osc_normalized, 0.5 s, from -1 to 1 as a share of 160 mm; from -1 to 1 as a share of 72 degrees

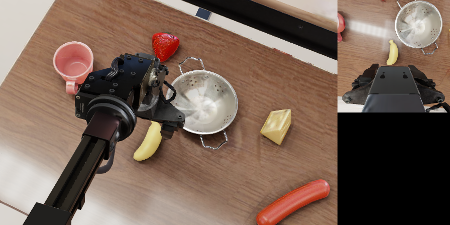R 273 28 110, 4 -2 -100, 12 -99 2, 48. Camera 60 -95 771, 33 14 -93, 39 -92 0

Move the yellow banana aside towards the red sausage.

[0.051, 0.001, -0.318, -0.002, 0.022, -0.070, -0.68]
